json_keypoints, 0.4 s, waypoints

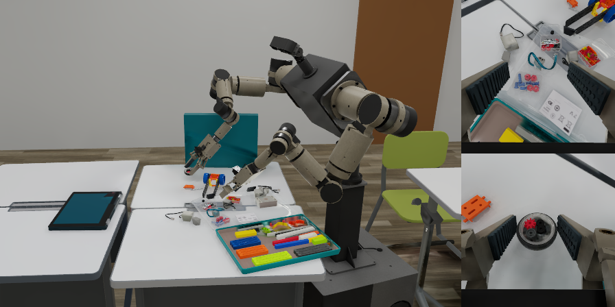R 519 -261 51, 66 -10 -74, 12 -97 23, 49. L 487 186 125, 35 -59 -73, -86 -51 0, 67. Camera 993 1618 833, -32 -88 -34, -94 34 0
{"right": {"points": [440.0, -249.8, 140.0, 515.2, -227.7, 42.8, 523.3, -294.7, 58.5]}, "left": {"points": [445.1, 256.8, 212.7, 449.2, 163.9, 125.3, 524.1, 208.2, 125.1]}}

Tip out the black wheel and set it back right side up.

{"right": {"points": [441.1, -251.2, 141.4, 502.2, -248.6, 34.0, 539.1, -277.3, 70.8]}, "left": {"points": [445.0, 256.5, 212.9, 449.5, 163.8, 125.5, 523.8, 207.9, 125.3]}}
